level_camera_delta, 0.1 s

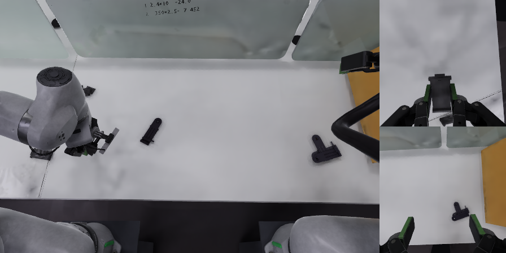R 369 445 347, 0 88 48, 100 1 -2, 90. L -343 779 297, -15 98 -10, -33 -14 -93, 34. Camera 849, -1 90 43, 100 1 0

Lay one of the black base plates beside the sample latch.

L562494513506446497466
